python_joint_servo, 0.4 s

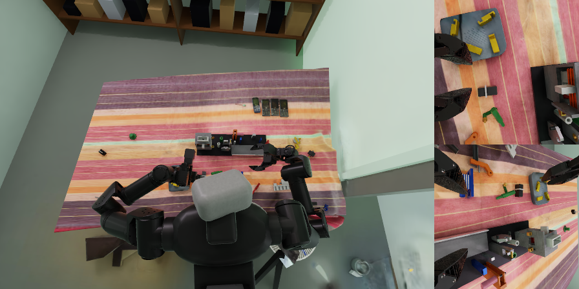R joints 12 -29 -3 -118 13 21 81, 337 -177 118, 13 71 -69, 98 -18 0, 92. L joints -21 54 -49 -133 130 39 87, 252 138 115, 15 -8 -99, -21 -98 5, 41. Camera 66 0 1286, 30 0 -96, -5 -100 -2
right.servo_j([0.206, -0.512, -0.059, -2.059, 0.226, 0.367, 1.418])
right.gripper.move(0.092)
left.servo_j([-0.368, 0.946, -0.847, -2.315, 2.264, 0.683, 1.513])
left.gripper.move(0.041)

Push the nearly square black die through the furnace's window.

left.servo_j([-0.463, 0.912, -0.990, -2.331, 2.261, 0.556, 1.561])
left.gripper.move(0.042)
